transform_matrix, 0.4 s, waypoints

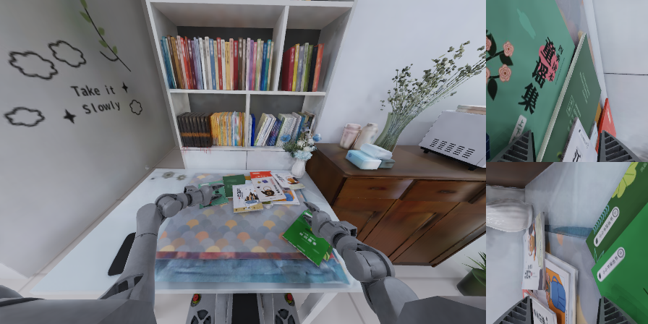R 360 -313 65, 91 1 -42, -42 -1 -91, 60. L 523 139 45, 74 -53 -42, 34 -25 91, 60. Base. Camera -120 24 609, 87 -2 -49, -1 -100 2
right matrix: 0.014 -0.420 0.907 0.360 -1.000 -0.009 0.011 -0.313 0.003 -0.907 -0.420 0.065; gripper: 0.060
left matrix: 0.581 0.335 0.741 0.523 0.814 -0.246 -0.527 0.139 0.006 0.909 -0.416 0.045; gripper: 0.060
base: 0.000 0.000 0.000

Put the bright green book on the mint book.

right matrix: 0.013 -0.418 0.908 0.360 -1.000 -0.008 0.011 -0.312 0.003 -0.908 -0.418 0.062
left matrix: 0.581 0.336 0.741 0.523 0.814 -0.246 -0.526 0.139 0.006 0.909 -0.416 0.045; gripper: 0.059
